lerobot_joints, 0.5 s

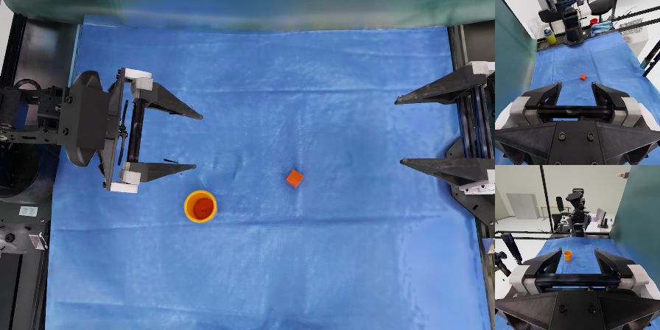R joints -1 -52 68 0 -13 -1, -3 -179 290, 0 100 -2, 100 0 3, 69. L joints 1 -33 51 -10 9 24, 1 106 239, 0 -88 -47, -97 11 -21, 63. Camera -143 5 680, 24 4 -97, 1 -100 -4
{"right_j1.pos": -1.3, "right_j2.pos": -52.1, "right_j3.pos": 68.1, "right_j4.pos": 0.0, "right_j5.pos": -13.0, "right_j6.pos": -0.9, "right_grip.pos": 100, "left_j1.pos": 1.3, "left_j2.pos": -33.4, "left_j3.pos": 51.0, "left_j4.pos": -10.3, "left_j5.pos": 9.2, "left_j6.pos": 23.9, "left_grip.pos": 90}

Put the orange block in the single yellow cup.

{"right_j1.pos": -1.3, "right_j2.pos": -52.1, "right_j3.pos": 68.1, "right_j4.pos": 0.0, "right_j5.pos": -13.0, "right_j6.pos": -0.9, "right_grip.pos": 100, "left_j1.pos": 3.3, "left_j2.pos": -17.0, "left_j3.pos": 34.9, "left_j4.pos": -13.3, "left_j5.pos": 22.9, "left_j6.pos": 33.2, "left_grip.pos": 82}
